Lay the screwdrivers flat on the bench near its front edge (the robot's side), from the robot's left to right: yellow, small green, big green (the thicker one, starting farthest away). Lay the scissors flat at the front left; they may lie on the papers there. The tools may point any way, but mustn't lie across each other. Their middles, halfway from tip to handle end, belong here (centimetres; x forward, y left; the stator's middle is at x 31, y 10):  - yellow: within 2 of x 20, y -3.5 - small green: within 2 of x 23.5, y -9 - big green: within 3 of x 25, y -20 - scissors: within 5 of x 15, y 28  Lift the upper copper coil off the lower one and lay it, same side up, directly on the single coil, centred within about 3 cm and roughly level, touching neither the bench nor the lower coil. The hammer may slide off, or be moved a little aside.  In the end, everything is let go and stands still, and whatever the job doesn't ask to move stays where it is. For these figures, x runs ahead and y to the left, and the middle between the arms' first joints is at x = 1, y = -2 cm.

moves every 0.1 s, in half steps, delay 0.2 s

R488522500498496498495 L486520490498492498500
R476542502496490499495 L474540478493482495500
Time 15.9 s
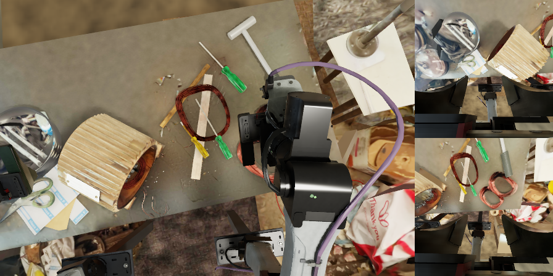C582 R534654269493588547599500516087 L399654250492588547599500516087

R464562501493486497489 L462558465491474493500
R454560503499482496492 L456554460495468495500
R456548507506482497495 L458544462499468496500
R457546509508484497491 L458542466500468498494
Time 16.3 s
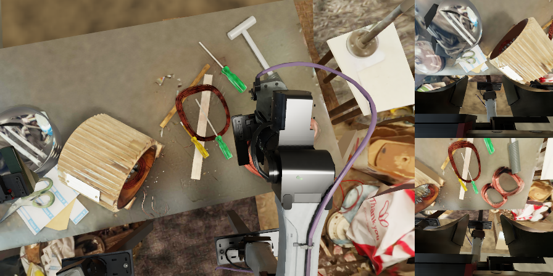C582 R532662268491591540598501519080 L396661247492591540598499521087

R457548513508484497491 L459546468499468496494
R457552511506484497494 L459550468497468496500
R457554511504484497491 L461554469495468497500
R455554511504484499492 L463554471496468499500
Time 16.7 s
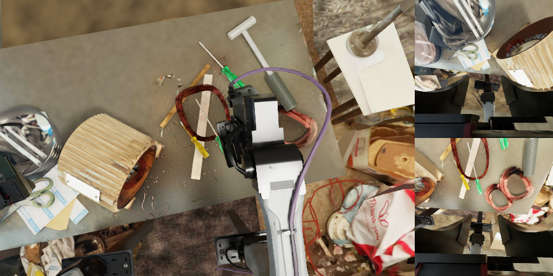C582 R523675268488593534595500531067 L389673241490594533592496539082

R455554513504484499495 L468554473498468498500
R453560513502484498491 L468556475496466499495
R453566513500484498491 L468558476496464499495
R454570515497484496494 L471558480494466499500
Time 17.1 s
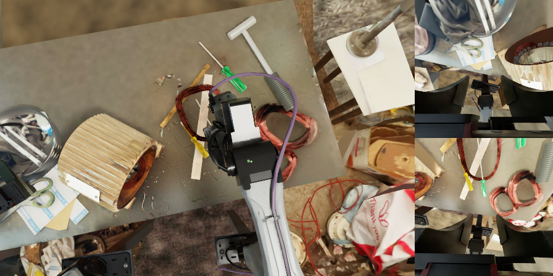C582 R517686267486594531592500540057 L384684236490596526585495553081

R453576513495482497491 L473566482494464499500
R453576513495482497492 L474574486491464497500
R455572513497482496495 L476580487489464496500
R459564512498484498493 L478576491489466496500
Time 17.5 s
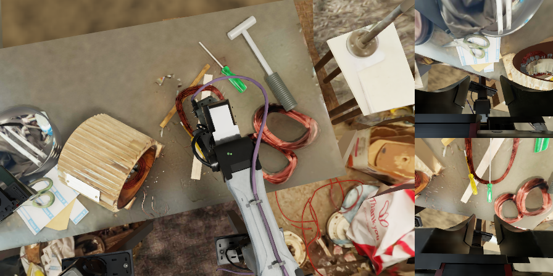C582 R510696268485595527588500547047 L381692233488597522577495564077

R465554511498484498493 L483564493490470498500
R469544509498486498495 L485552494492474499500
R475538506498488498500 L487544494494476499500
R478532501498488498500 L491538491494480499500
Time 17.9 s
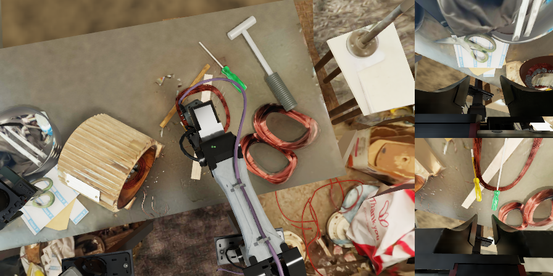C582 R504708269485596522584501554036 L379705232488598515566496575077

R486526500498490498500 L492530489493484497500
R488522498498492498500 L494524487491486497495
R488520498498492498500 L496524486491486497495
R487522496496492499500 L498524484491486497500
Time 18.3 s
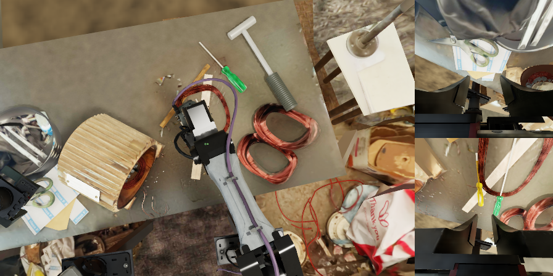C582 R501712270484596522582501557036 L377710233488598513560497580076

R489524496495492497500 L500526484491488497500
R489524494495492497500 L499526482491488497500
R493520493495492497500 L499522482491490497500
R495514493496494499500 L500516484491492497500
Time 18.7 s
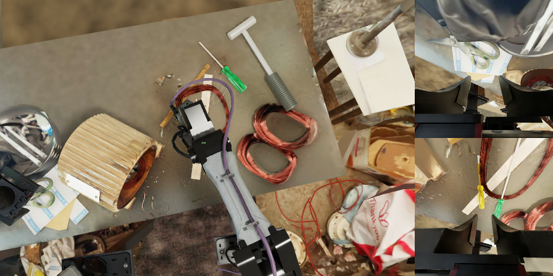C582 R500713270484596521581500558036 L377712233488599512557497582072

R497510492496494499500 L500510484491494497500
R499510492496496499500 L502508484493494497500
R499510492495496497500 L502506484493494497500
R501510492495496497500 L502506484494494499500
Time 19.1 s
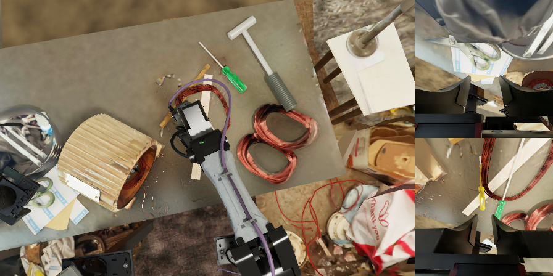C582 R499715271484596521580500559036 L377714233488599511555497583072

R499508492 L502506484494496499500
R499504494 L504506487493498497500
R501502496 L503504491
R501502496 L503502495
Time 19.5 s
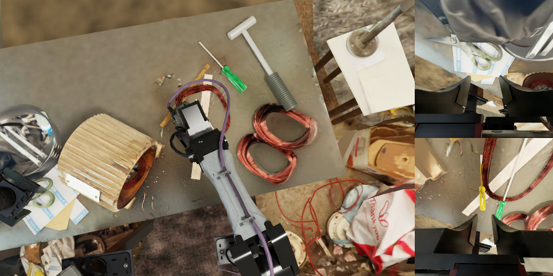C582 R499716270484597520580501560036 L377715232488599510554498584072

R501500496 L502498498
R501500496 L502498498
R501500496 L502498498
L502498498
L502498498
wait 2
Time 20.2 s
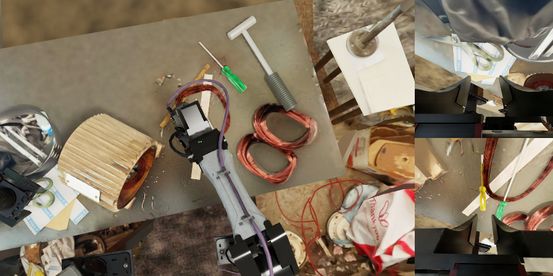C582 R499716270484597519579500561036 L376715232488599508553499585072

hold
hold
hold
hold
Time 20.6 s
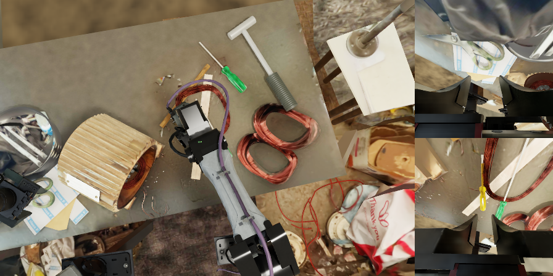C582 R499716270484597519579500561036 L377715231489599508553499585072

R496518499 L498516502510500515500
R492536499 L496534501518500528500
R490550500500500500505 L494546501521500535500
R489550506504502501505 L482534517526500537500
R486538516509502505500 L469520535528502536500
R487526522511504506500 L469514537525502529500
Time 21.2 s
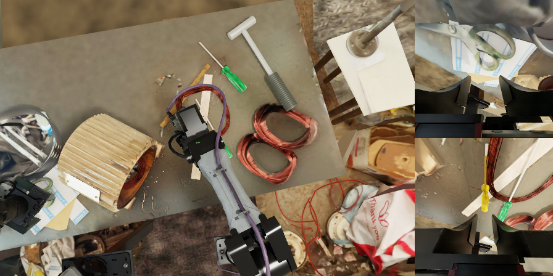C582 R499722267486598515578501562038 L380722226484598508552502585072

R487518524509504507500 L475510534520502523500
R489516522509504505500 L478506532517502518500
R491514518507504505500 L482508527514502514500
R494514515507504503500 L485510522512502512500
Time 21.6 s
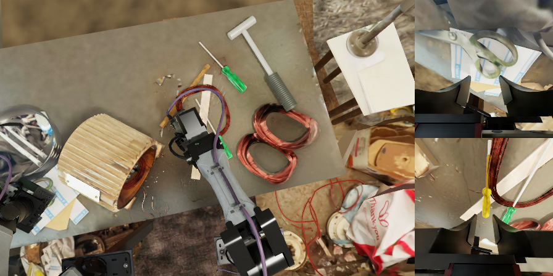C582 R498726267486598516578501563040 L378727227476596513552501585072

R494512513507504503500 L487510520510502511500
R494510513507504503500 L489510518509502509500
R494510513507504503500 L490510516507502509500
R494508513507504503500 L494510513507502507500
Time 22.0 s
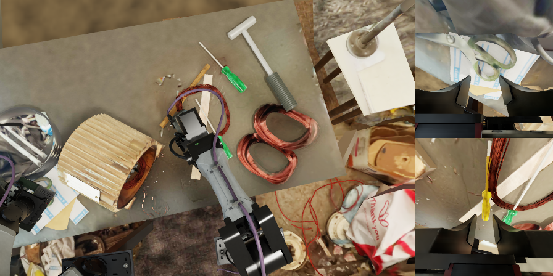C582 R498728267486598516578501563040 L377728228473595516552500585072

R494506513505504503500 L496510513505502505500
R494504513505504503500 L494508513505502505500
R494502513505504503500 L496508513505502505500
R494500513507504503500 L494508513505502505500
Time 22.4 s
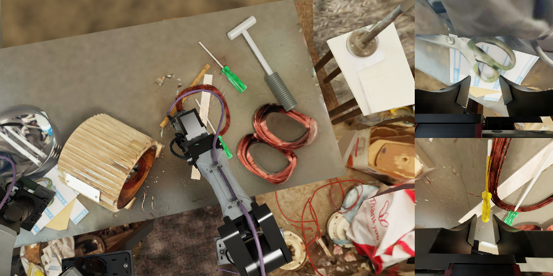C582 R498729267486598516578501563040 L376729228472595517552500585072

R494500515507504503500 L494506513505502505500
R494500513505504503500 L494506511505502505500
R497500509 L496506511505502505500
R499500504 L495506509503502504500
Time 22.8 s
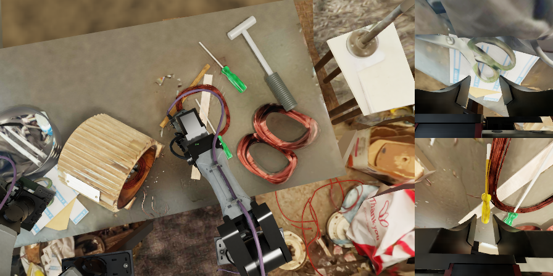C582 R497729268485597518578501562040 L376729228472594517552500585072

L497506509
L499504506
L499504506
L501504504
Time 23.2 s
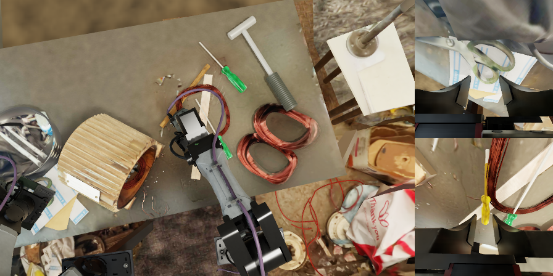C582 R497729269484597519579501561040 L376729229471594518552499585072

L501504504
L502504502
L504504499
L504504499
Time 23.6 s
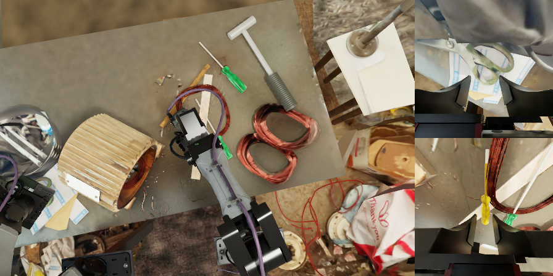C582 R497729269484597519579501561040 L375729230470593519553500585072

L504504497
L504502497
L506502497
L504502497
L506500497
L506496497
L504496497
L506496497
R500500500500500500460 L506496497500500498460
R500500500500500500460 L506496497500500498460
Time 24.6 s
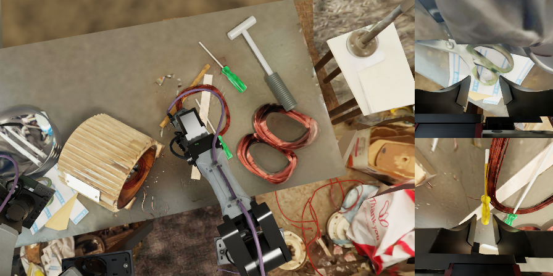C582 R497730269484597519579501561040 L375729230469593519553500585072

R500500500500500500479 L507498493498500498460
R500500500500500500483 L507498493497500496460
R500500498500500500483 L507498493497500496460
R500500498500500500483 L507498493
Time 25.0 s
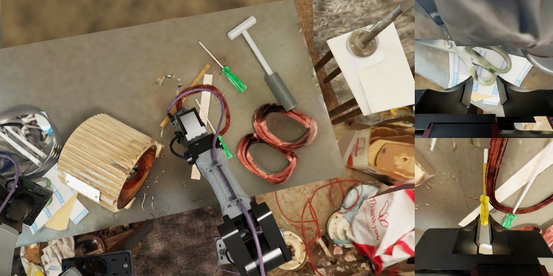C582 R497730269485597519579500561019 L375729231469593520553499585058

R490496489 L505484495
R481492481 L505472495
R481476468500508500490 L518466483
R488460459500518500490 L529462475
R500448458500524500490 L538462472
R508442460502524500490 L541470474507500503490
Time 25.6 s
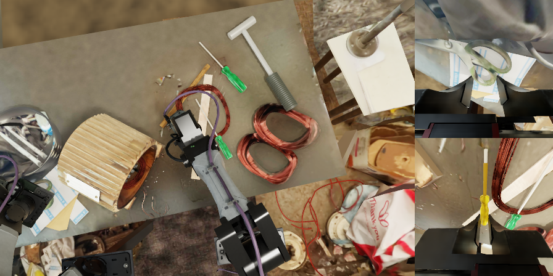C582 R495730268484597519579501561019 L376728229470594518553500585058

R511450464502522500490 L533476477507498503490
R512468470500514498490 L526478484505498505490
R512482474498510498490 L517478491507496505490
R509488480 L514480496507496507490
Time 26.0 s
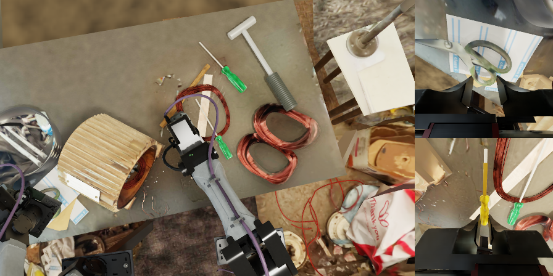C582 R493723264485596522585501552019 L384725222473595517554500584058

R508488485 L507480495507496507490
R506486487 L504482497505496507490
R506486487 L502480500505496507490
R504488489 L502482500505496507490
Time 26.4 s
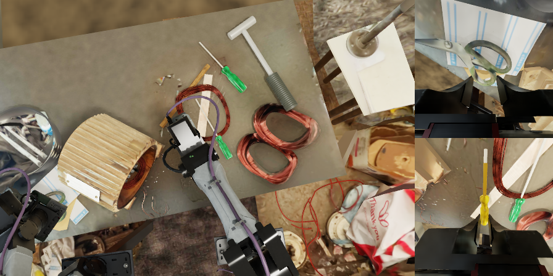C582 R494722263486597521587502550019 L389725220473595517554500584058

R503492493 L502482500505496507490
R502496498 L496482503507496509490
L491484505507496509490
L487484508507496509490
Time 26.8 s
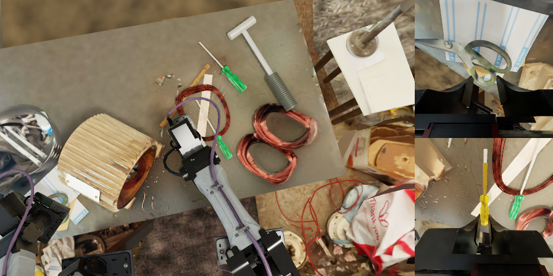C582 R495721261487597522587501549019 L391724219474595517554500584058

L485484508505496509490
L485484508505496509490
L485484510505496509490
L487484510507498507490
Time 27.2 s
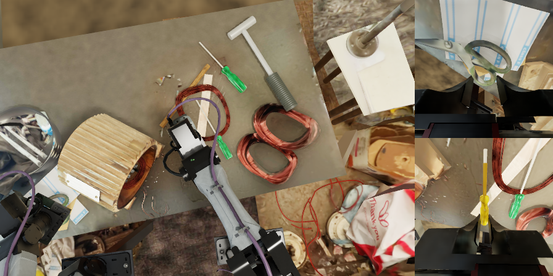C582 R495721261487597521587501549019 L392724218474595517554500584058

L489488510505498505490
L491490509505500503490
L491492507
L493492509
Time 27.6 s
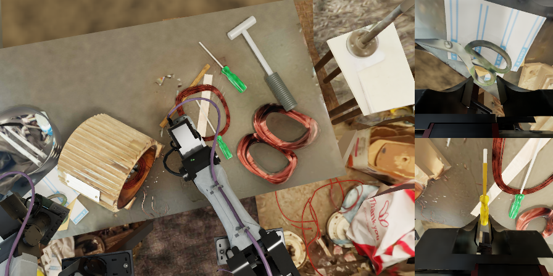C582 R495721261487597521587501549019 L391723219471594518553500585058

L493492509
L493494509
L495496507
L497498505
L499498504
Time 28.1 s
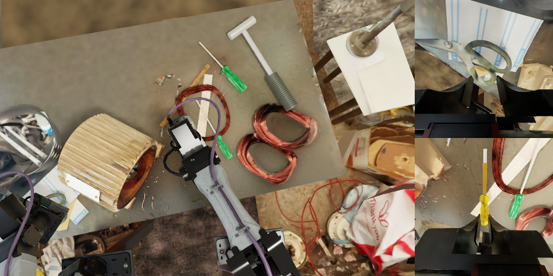C582 R495721261487597521587501549019 L390722219471594518553500585058

L499498504
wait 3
R494500477500504500490 L526502496500508500490
R487500453500510500490 L551502488500514500490
R479500428500514500490 L576506478500518500490
R474496423502520500490 L589520460493516497490
R475498429502524500490 L587532444487512494490
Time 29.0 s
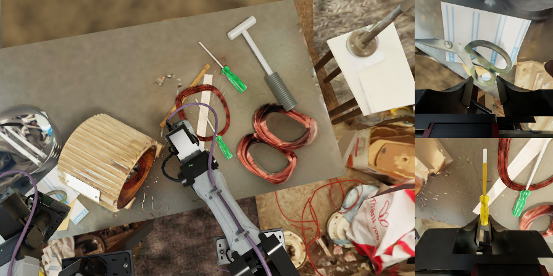C582 R493721256488597521587501549019 L393720222469592525559497581058

R473500429502530500490 L562542444483504494490
R471502428500534500490 L539548450483496496490
R471502430500534498490 L524550456484494498490
R464504433500538498490 L514544461486494498490
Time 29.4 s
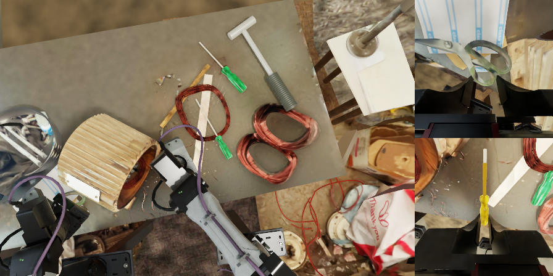C582 R488721244488597523590501544019 L405721220473592530568496573058

R462504439500538498490 L508534471490494500490
R466506447500538498490 L503526477492494501490
R481506470499530496490 L501524480494494501490
R485516484499526496490 L501522482494494501490
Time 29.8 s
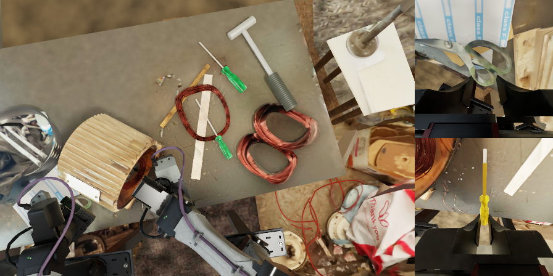C582 R480721232490597524594502533019 L407725217474593527567497574058

R486522490501522496490 L501522482494496501490
R482526487501518496490 L499520482494496501490
R485522492501514496490 L501520482494496501490
R490524501502510498490 L502516484494496501490
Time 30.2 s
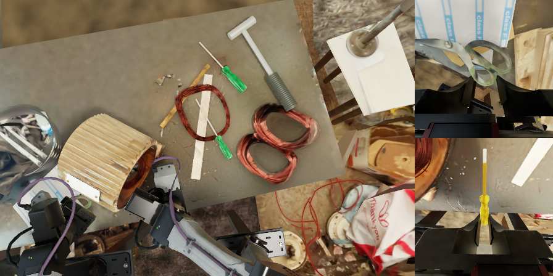C582 R478722228492597524597502524019 L407725217474593527567497574058

R493526507502508498490 L500508490
R495528507 L499504496
R497532507 L499502496
R499532504 L499502496
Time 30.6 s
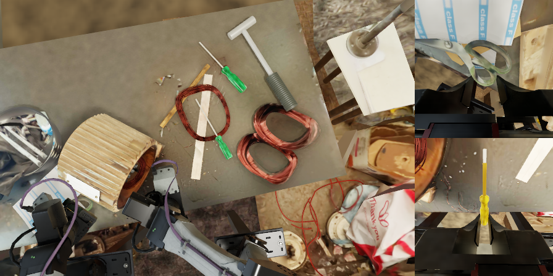C582 R477724226494597524598501520019 L407727215473593524566499575058

R497530507 L499502496
R497526507
R497522507 L502502498498500500516
R499520506 L502502498498500500516
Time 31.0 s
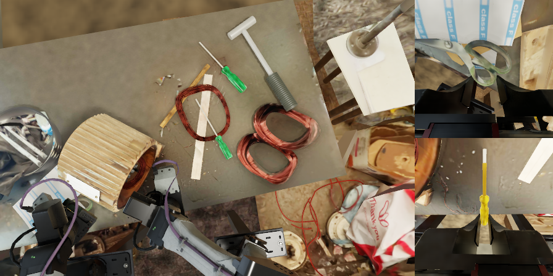C582 R477726226495597524598500520019 L407727215473593524565499576058

R499518504 L502502498498500500515
R501518504
R501516504
R501516504
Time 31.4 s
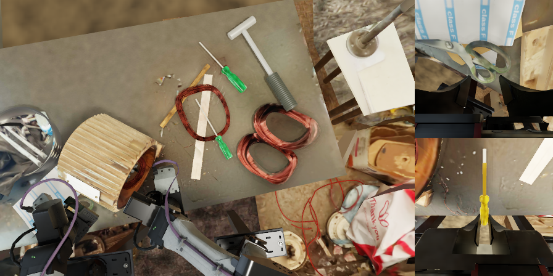C582 R476727226494597524598501520019 L407727215472593524565500576073

R501514504502502498518
R500508502502500498518
R498502502500500500516
hold
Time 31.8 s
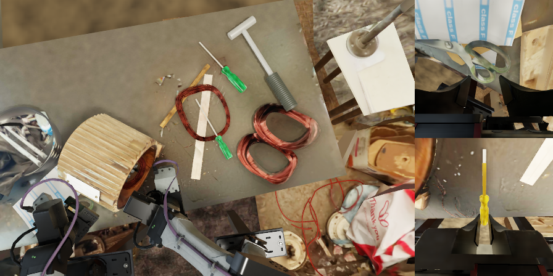C582 R476729226496597524598500519019 L407727215472593524565500576073

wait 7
R500474500 L500474498
R498450500 L500450498
R511426521500496502500 L486416502
R528410538500492502500 L473388508
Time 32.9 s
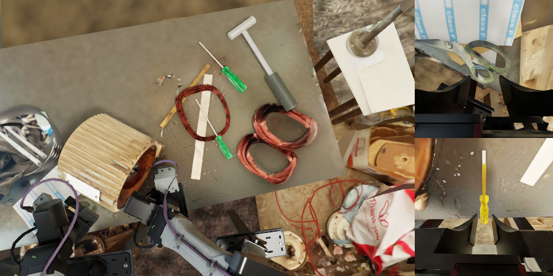C582 R476729226496597525598499519036 L407727215473593523565500576073

R551426555500488502500 L460388504
R562452559498482498500 L459402494497506496500
R562476551495476497500 L466420487495510495500
R558484552496472499500 L474432492495512493500
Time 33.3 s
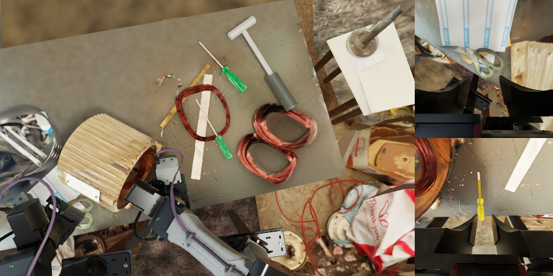C582 R479720235495596527598500518036 L401712218469592525562500578073

R555484554496470501500 L479438497497514492500
R549484555496472503500 L482442501499512492500
R545484560499472506500 L490458501501512494500
R540484565501470506500 L500474502501510494500
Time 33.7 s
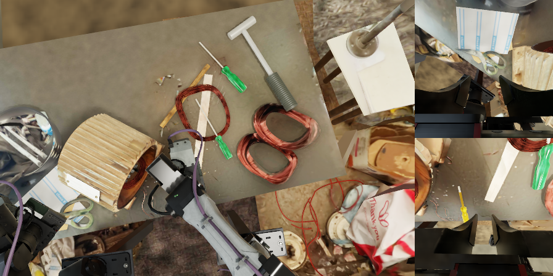C582 R489719244497597525597497522036 L396702216468592523562502579073

R535484570501470508500 L507484503503510493500
R531486574503470508505 L507484505503508493500
R534488578503470508505 L505484507505506495500
R534488576503470508500 L503484510506504497500
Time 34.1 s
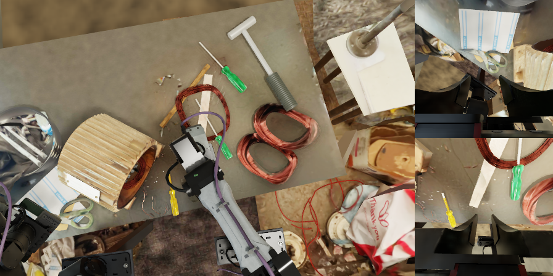C582 R501719254496597522595497530036 L394700215471593521564503577073

R515488556503476508500 L501486508506504497500
R509488549503476510500 L501492504
R509488543503478510500 L500496502
R511490545503482510500
